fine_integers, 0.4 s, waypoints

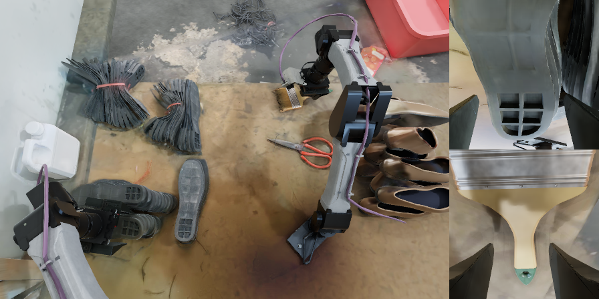R 343 -547 28, 6 13 -99, 87 -49 -1, 50. L 357 208 110, -3 -9 -100, 68 -73 4, 77. Camera 167 13 821, 25 -21 -95, -64 -77 0
34264,-54729,2812,-26379,-15390,-1869,5017,35681,20772,11045,28621,11154,-967,7731

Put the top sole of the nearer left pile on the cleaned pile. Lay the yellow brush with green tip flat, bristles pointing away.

34524,-54590,886,-25877,-15627,-2114,4952,35665,20789,11078,28619,11152,-953,7646
